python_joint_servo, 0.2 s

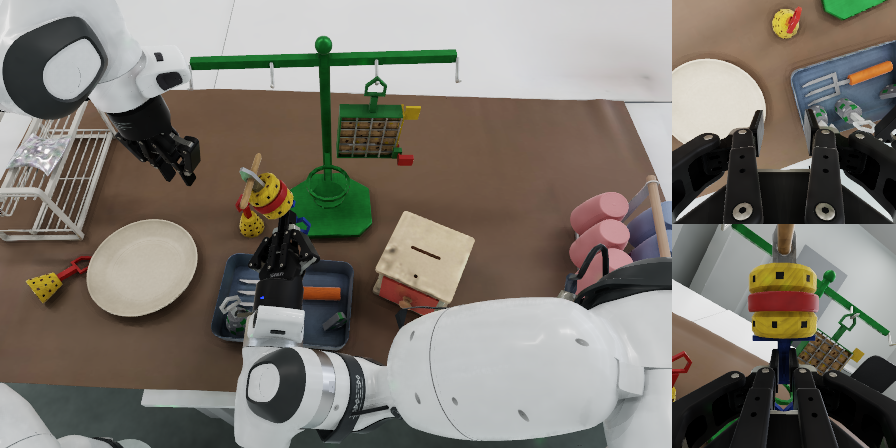R joints 63 16 15 -125 -105 88 109, 379 95 227, 99 -2 12, -8 -85 52, 12. L joints -44 -22 21 -122 1 102 -1, 426 273 279, -5 -12 -99, -32 -94 13, 38. Camera -14 -2 856, 52 2 -85, 3 -100 0
right.servo_j([1.093, 0.278, 0.256, -2.187, -1.836, 1.542, 1.908])
right.gripper.move(0.012)
left.servo_j([-0.776, -0.380, 0.369, -2.124, 0.012, 1.775, -0.024])
left.gripper.move(0.038)

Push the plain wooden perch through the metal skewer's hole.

right.servo_j([1.086, 0.240, 0.245, -2.231, -1.882, 1.582, 1.768])
right.gripper.move(0.000)
left.servo_j([-0.743, -0.485, 0.393, -2.265, 0.069, 1.834, 0.046])
